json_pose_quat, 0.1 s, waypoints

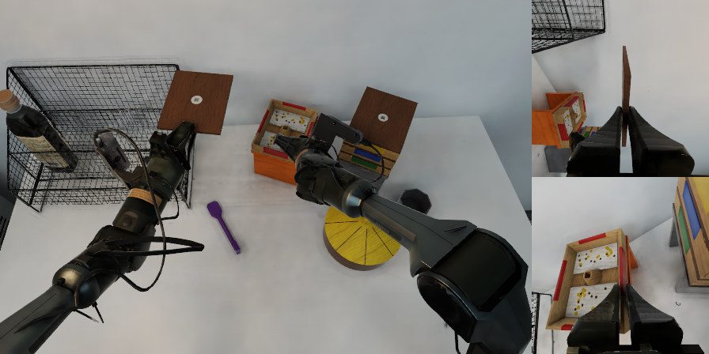R 480 -94 134, 74 -5 -67, -36 -87 -34, 8. L 417 130 284, 93 -37 -1, 1 0 100, 6. Camera 25 15 792, 50 -3 -87, -5 -100 0
{"right": {"position": [0.480, -0.094, 0.134], "rotation": [0.081, -0.881, 0.243, -0.397], "gripper": 0.008}, "left": {"position": [0.417, 0.130, 0.284], "rotation": [0.583, 0.588, 0.397, 0.395], "gripper": 0.006}}

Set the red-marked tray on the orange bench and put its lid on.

{"right": {"position": [0.482, -0.094, 0.136], "rotation": [0.084, -0.880, 0.246, -0.397], "gripper": 0.021}, "left": {"position": [0.418, 0.129, 0.284], "rotation": [0.583, 0.588, 0.398, 0.395], "gripper": 0.000}}
